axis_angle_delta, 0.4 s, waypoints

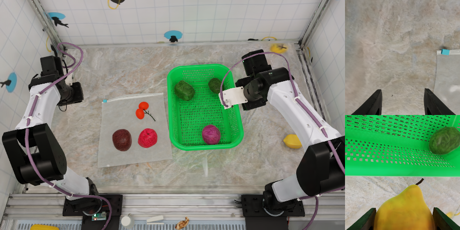R 331 -220 177, 41 6 -91, 87 27 41, 49. L 365 396 143, 44 11 -89, 23 -97 0, 34. Camera -177 -10 947, 50 4 -87, 1 -100 -4

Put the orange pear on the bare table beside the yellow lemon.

right position: -9.0 -9.7 -1.6; rotation: -0.04 0.16 -0.99 16.7; gripper: 2.8
left position: 0.0 0.0 0.0; rotation: -0.04 -0.47 0.88 0.1; gripper: 3.4
